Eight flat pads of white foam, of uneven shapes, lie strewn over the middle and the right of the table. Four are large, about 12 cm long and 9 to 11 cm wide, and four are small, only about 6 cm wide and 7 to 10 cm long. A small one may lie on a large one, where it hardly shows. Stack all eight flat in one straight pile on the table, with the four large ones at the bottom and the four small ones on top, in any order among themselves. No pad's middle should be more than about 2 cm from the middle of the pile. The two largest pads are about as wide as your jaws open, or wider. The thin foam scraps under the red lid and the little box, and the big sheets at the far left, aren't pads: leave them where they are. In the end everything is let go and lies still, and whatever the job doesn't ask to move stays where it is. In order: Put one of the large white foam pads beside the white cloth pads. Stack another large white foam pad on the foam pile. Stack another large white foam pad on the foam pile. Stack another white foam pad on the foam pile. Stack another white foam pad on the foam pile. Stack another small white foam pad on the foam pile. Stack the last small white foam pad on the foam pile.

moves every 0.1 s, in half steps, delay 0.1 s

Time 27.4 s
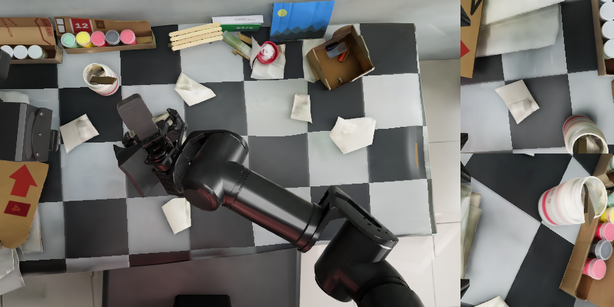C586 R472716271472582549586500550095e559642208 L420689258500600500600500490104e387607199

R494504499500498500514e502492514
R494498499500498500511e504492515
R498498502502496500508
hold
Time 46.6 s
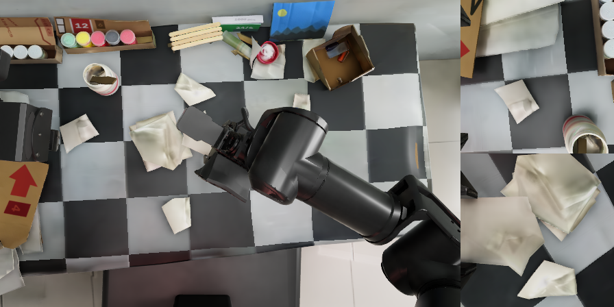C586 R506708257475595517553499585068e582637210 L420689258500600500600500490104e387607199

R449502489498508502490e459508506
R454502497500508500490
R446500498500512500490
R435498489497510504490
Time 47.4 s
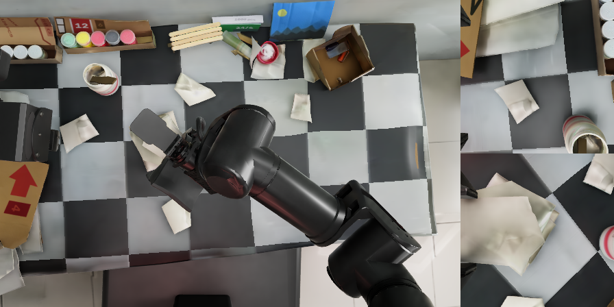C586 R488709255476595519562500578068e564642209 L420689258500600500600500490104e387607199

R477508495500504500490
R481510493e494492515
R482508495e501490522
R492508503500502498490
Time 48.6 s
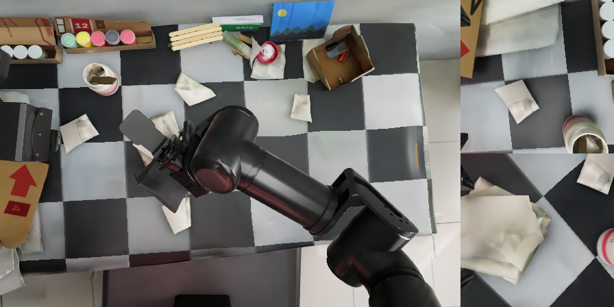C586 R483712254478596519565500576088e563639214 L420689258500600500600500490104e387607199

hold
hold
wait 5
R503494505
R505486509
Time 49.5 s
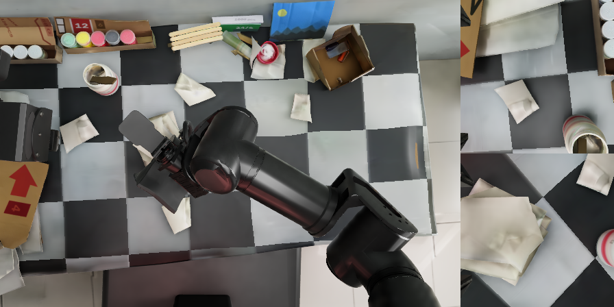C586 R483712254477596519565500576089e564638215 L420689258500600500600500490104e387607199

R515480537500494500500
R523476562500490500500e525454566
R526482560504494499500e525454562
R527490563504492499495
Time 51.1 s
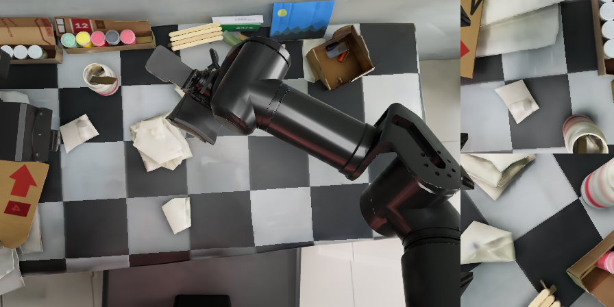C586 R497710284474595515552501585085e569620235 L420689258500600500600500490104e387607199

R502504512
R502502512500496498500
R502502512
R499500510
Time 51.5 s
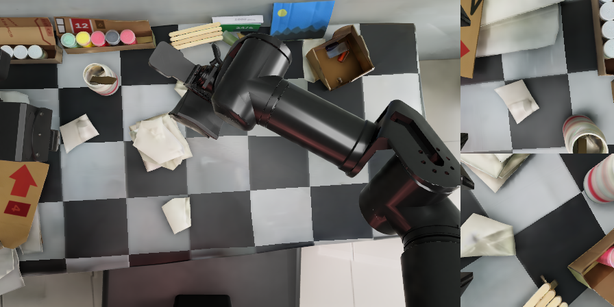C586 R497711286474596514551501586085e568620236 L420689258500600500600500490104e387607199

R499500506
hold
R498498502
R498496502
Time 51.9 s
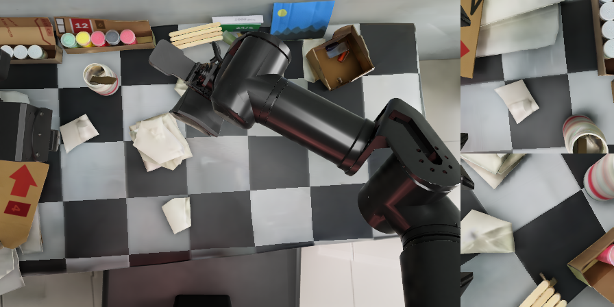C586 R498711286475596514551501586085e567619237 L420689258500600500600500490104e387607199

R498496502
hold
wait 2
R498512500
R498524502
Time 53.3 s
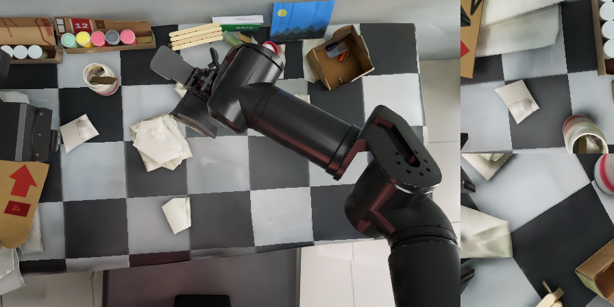C586 R497719286474595515551500586076e563622235 L420689258500600500600500490104e387607199

R504496501500502500486
R502498502500502500486
R502498500500502502486
R502500500500500502487
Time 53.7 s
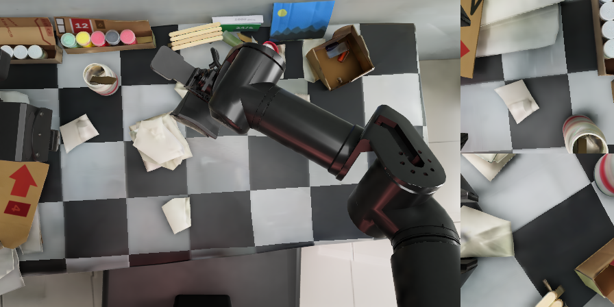C586 R497719286474595515551500586057e564622235 L420689258500600500600500490104e387607199

R502500500500502500491
R502502500498500500492
R500502498498500500493
hold
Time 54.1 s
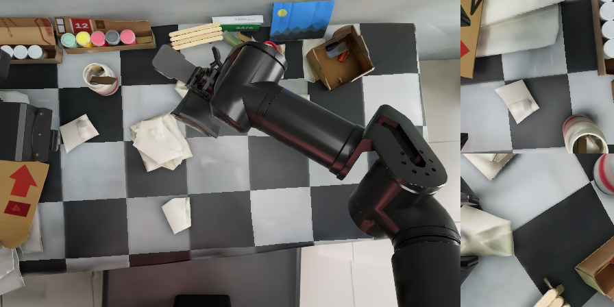C586 R497719287474595515551500586056e565621235 L420689258500600500600500490104e387607199

R500490498
R499480496
R500460502
R501444508
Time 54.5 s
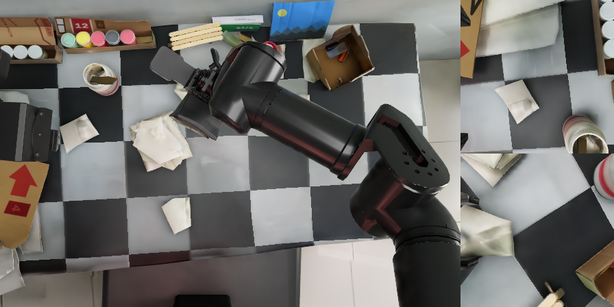C586 R497716285475596514551500586056e566621236 L420689258500600500600500490104e387607199

R500448512
R499460510
R501480506
R501490506
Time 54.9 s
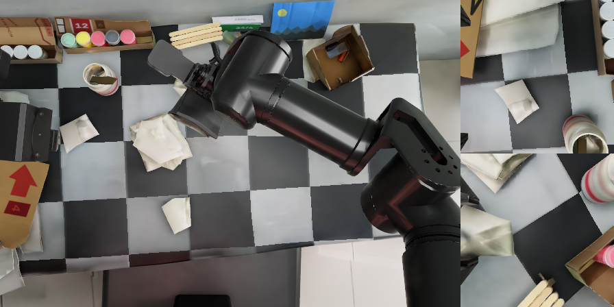C586 R497708285475596515551500586056e568619237 L420689258500600500600500490104e387607199

R503496507
R503496507
R503496507
R503496507
R501498504
hold
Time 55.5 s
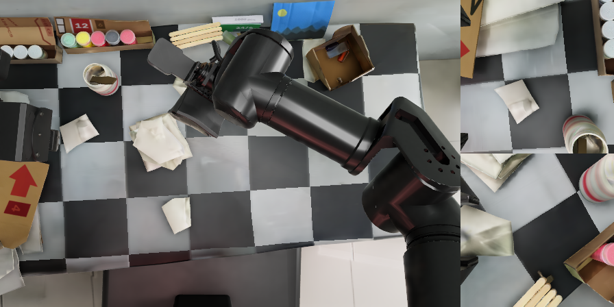C586 R497708286475596515551500586056e569619237 L420689258500600500600500490104e387607199

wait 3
R493494493500504500490
R488490484500506500490
R470490455500514502490
R459490437500520502490
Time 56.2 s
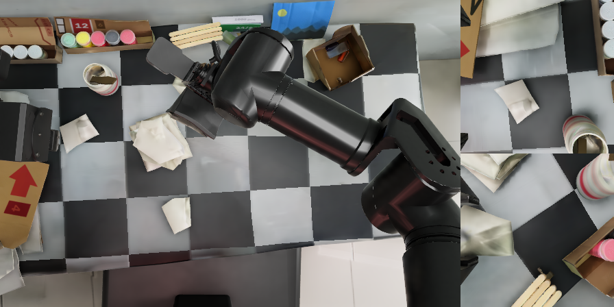C586 R497706285477596519557497582055e568621235 L420689258500600500600500490104e387607199

R460496442495514505490
R462500444495514505490
R462500442498520500490
R452502428495520503490
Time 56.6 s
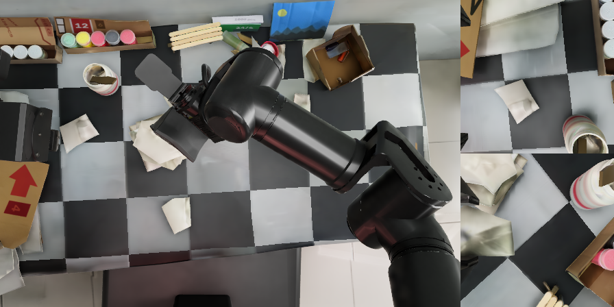C586 R490705275480595522567498574055e566628228 L420689258500600500600500490104e387607199

R453504433495518505490e485532463
R464506442497516504490e492522473
R473508452500512500490
R476508456498510500490
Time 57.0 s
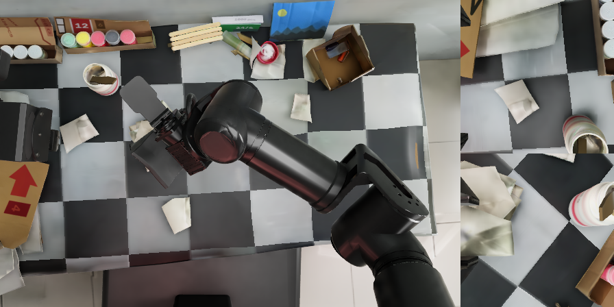C586 R483705265481595524575499566055e563634222 L420689258500600500600500490104e387607199

R480504469496506501490
R485504478498506502490
R488508482e502500498
R487510478498504502490e504498503
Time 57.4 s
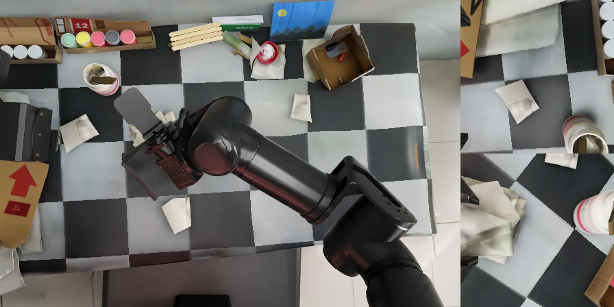C586 R480706260481595523579501562055e561637219 L420689258500600500600500490104e387607199

R494510485
R495508489500504498490
R495508489
R494510487
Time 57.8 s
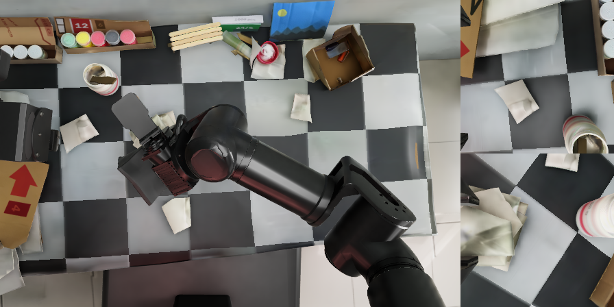C586 R479707259482595524580500560055e561636219 L420689258500600500600500490104e387607199

R497514490e505494509
R497512492e506492511
R503506496500498498524
R500502498500500500524
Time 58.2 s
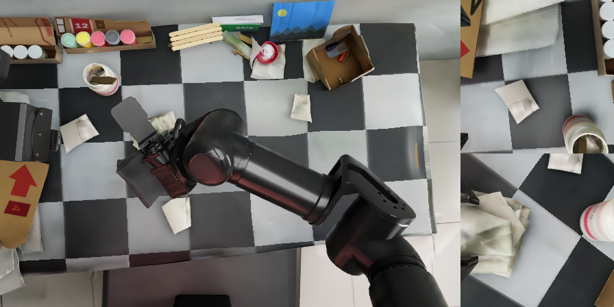C586 R478709258482595524580500560059e562636219 L420689258500600500600500490104e387607199

R499502496500500500519
R499502496500500500506
R499502496
hold
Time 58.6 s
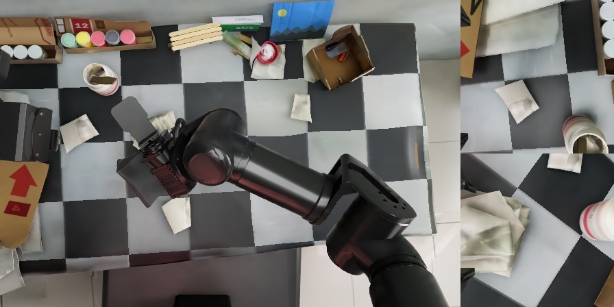C586 R478709257482595524580500560078e562636219 L420689258500600500600500490104e387607199

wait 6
R501492496
R503484494
R509480469500508500500
R515478450500516500500
R515492425495518503500
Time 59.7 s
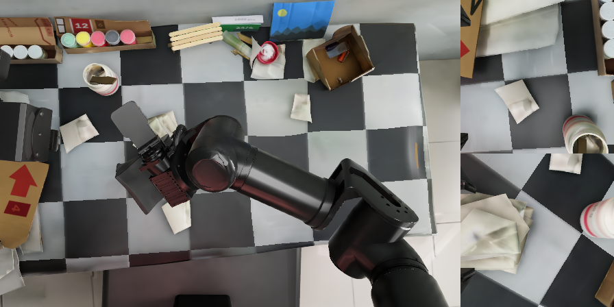C586 R480705252484595526583499555078e565638215 L420689258500600500600500490104e387607199

R517500424497520504500e536524447
R519504422498520502500e534522446
R512504447498510500500
R512510447498510500500
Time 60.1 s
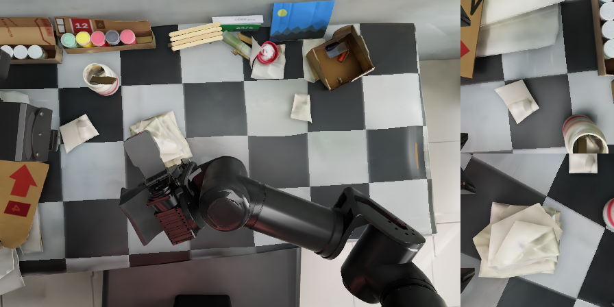C586 R483705239486595527589500545078e570643205 L420689258500600500600500490104e387607199

R516512444500516500500
R519518422496518499500
R512512445496512499500
R511512455498510500500
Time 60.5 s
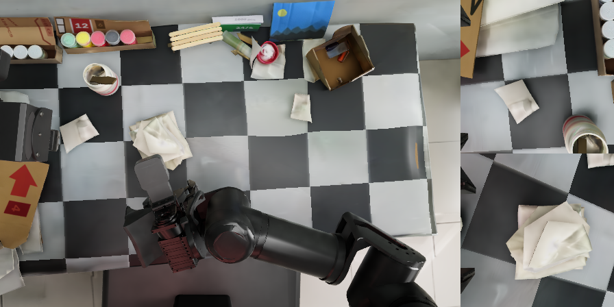C586 R485707228490596528594500535078e573646195 L420689258500600500600500490104e387607199

R512512461500512500500
R511516453498508500500
R510512461498508500500
R508508471498506500500
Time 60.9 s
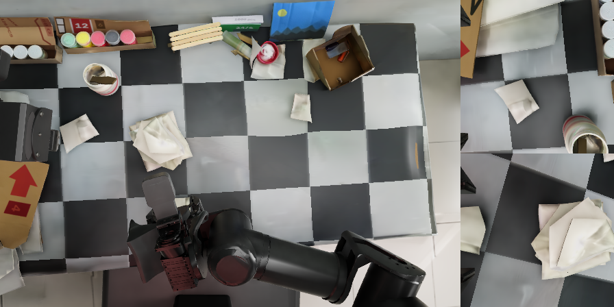C586 R487709222492595529596500528078e574647189 L420689258500600500600500490104e387607199

R507508477500504500500
R507506483500504500500
R507506483
R504504486500504500500
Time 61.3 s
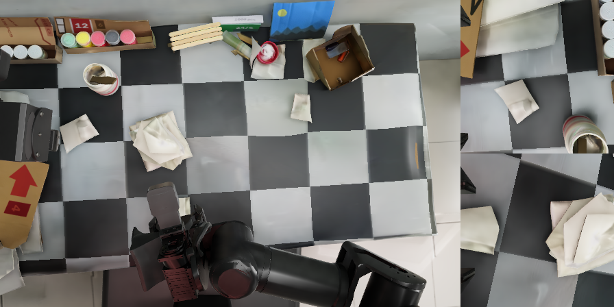C586 R488710218492595529597500525078e575647185 L420689258500600500600500490104e387607199

R506506487
R504504486498504500500
R504504488
R503502494
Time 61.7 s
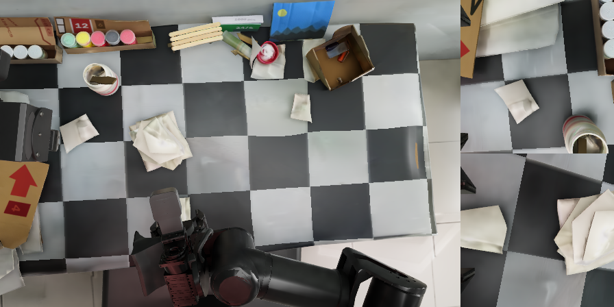C586 R489711216493596528597500523078e576647183 L420689258500600500600500490104e387607199

hold
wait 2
R500512500
R498522500
R496538499500502500500
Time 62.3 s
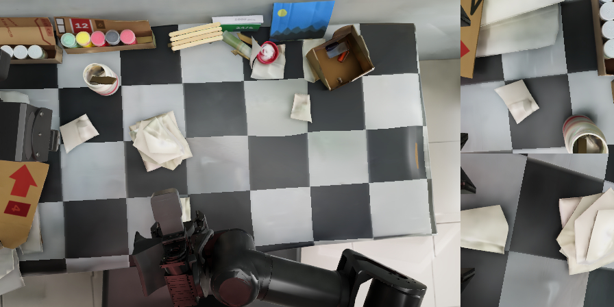C586 R489713215493596529597500522078e576647183 L420689258500600500600500490104e387607199

R496546499
R499538496
R501526496
R498508498500500500493
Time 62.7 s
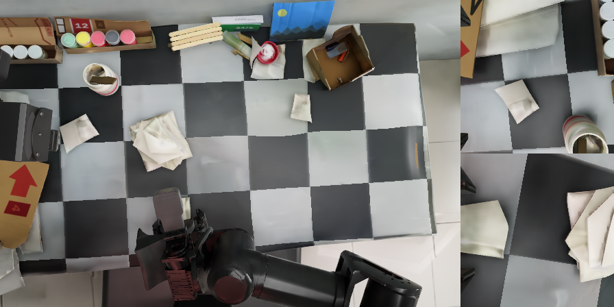C586 R489720215493595529598500522078e575648182 L420689258500600500600500490104e387607199

R498498498500500500493
R498492498500500500486
R498492498500500500486
R498496498500500500486
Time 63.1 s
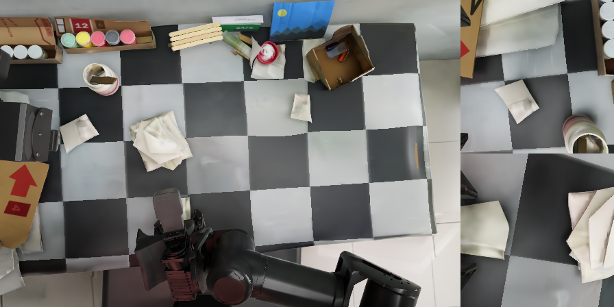C586 R488719215493595529598500521063e574648182 L420689258500600500600500490104e387607199

R500498498500500500486
R500500498500500500487
R500500498500500500492
R500500498500500500494
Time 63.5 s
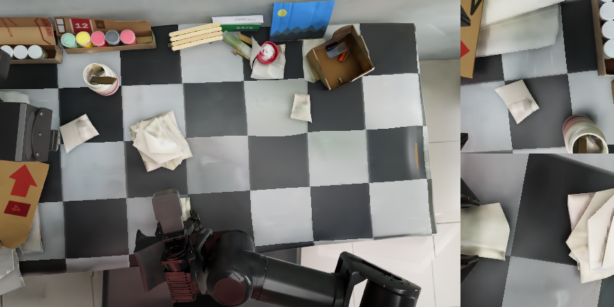C586 R488719215493595529598500521053e574648182 L420689258500600500600500490104e387607199

R500500498500500500494
R502500500500500500494
R502492500
R500484500
R498470500
R498458502
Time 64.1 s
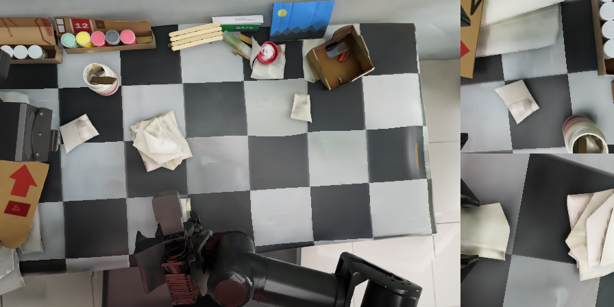C586 R489716214494595529598500521052e575648182 L420689258500600500600500490104e387607199

R497462504e498502488
R497472504e496502485
R500486502
R498494502
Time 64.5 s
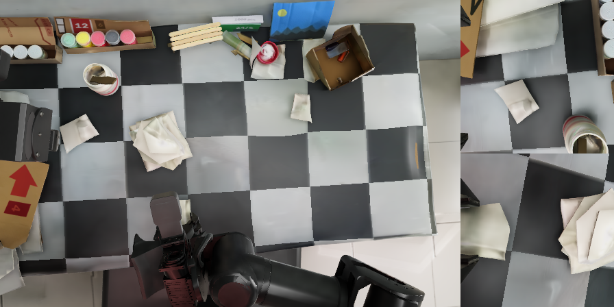C586 R489710215493595529598500521052e575648180 L420689258500600500600500490104e387607199

hold
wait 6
R496494516
R492488529
R488480557
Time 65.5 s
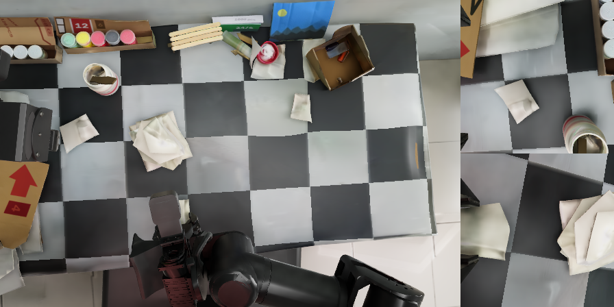C586 R488709216493596529598501522052e574648182 L420689258500600500600500490104e387607199

R486478571
R487476577
R487480579
R485484579502500498490
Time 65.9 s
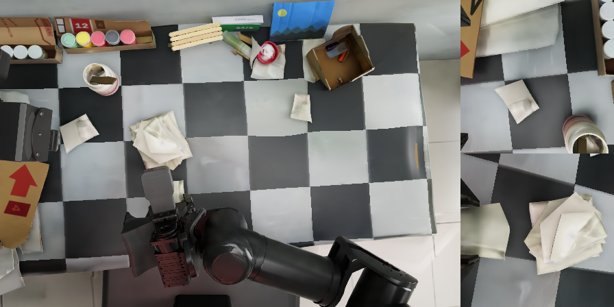C586 R485705229493596528598501522052e570647189 L420689258500600500600500490104e387607199

R484484583
R492488557
R491494559
R487500561e486484557
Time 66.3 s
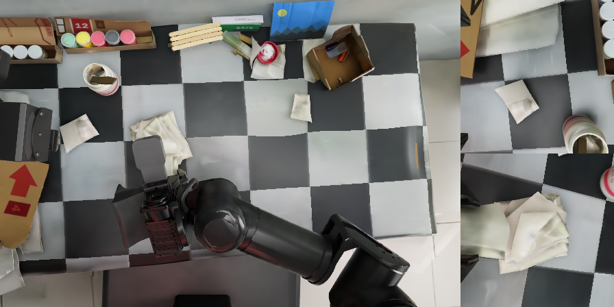C586 R482704240493596528598500522051e565646198 L420689258500600500600500490104e387607199

R488496567e485480562
R492496557
R493498531
R494502525
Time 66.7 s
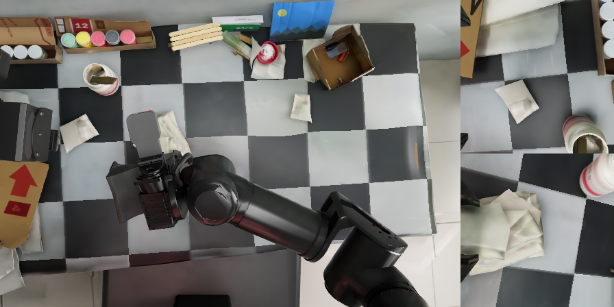C586 R480703250494595529598500521051e563643206 L420689258500600500600500490104e387607199

R494508525e497484534
R496508528500498500490e500482538
R501506524
R503506521
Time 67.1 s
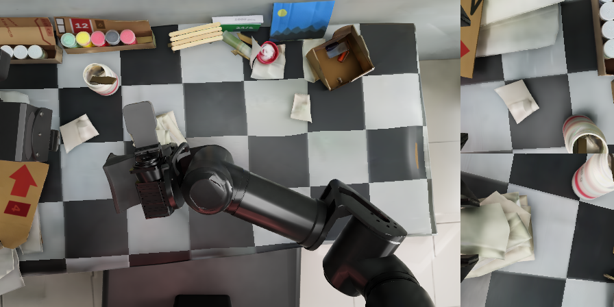C586 R479704254493596529597501522051e562641211 L420689258500600500600500490104e387607199

R500506514
R498504512
R499506508e502486525
R499510506e504486525
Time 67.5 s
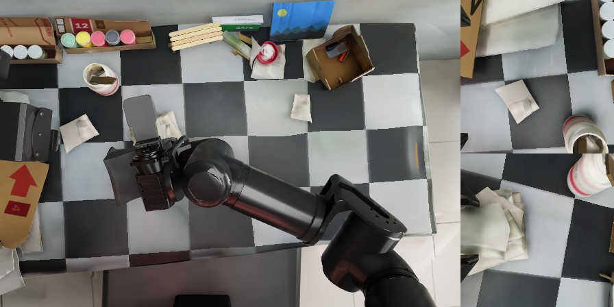C586 R478705256492596528598502522051e561640213 L420689258500600500600500490104e387607199

R505512507
R505508505500500498526
R503504505500500498526
R503500505502500498520
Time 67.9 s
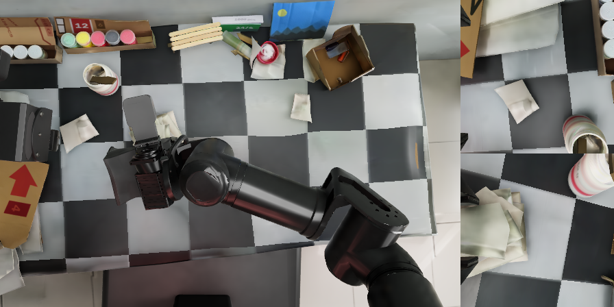C586 R478707257493596528597501522070e562639215 L420689258500600500600500490104e387607199

R502500502502500498506
hold
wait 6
R502492500 L508514503504502501500
R506482501 L515526508510504499500
